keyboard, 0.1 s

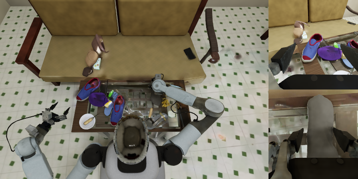R 186 1131 569, 3 90 43, 100 -1 -5, 63. L -465 896 317, 35 27 90, 93 0 -36, 92. Camera 1147, 1 90 43, 100 -1 0

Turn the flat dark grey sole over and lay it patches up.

R> d3 f1 j1 z13
